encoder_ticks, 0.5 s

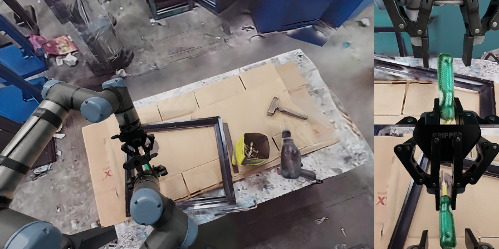R joints -26 -90 -107 -50 79 27, 415 49 272, 34 25 -91, 58 -82 -1, 49. L joints -95 -116 -74 -122 61 152, 460 78 239, -64 -42 -64, -56 83 1, 20. Camera 352 -117 1098, 32 7 -95, 22 -98 0
1756,1019,832,1474,2941,2350,49,964,729,1203,655,2744,3773,20

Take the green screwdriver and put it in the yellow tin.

1753,1009,826,1489,2943,2348,48,964,729,1203,655,2744,3773,0
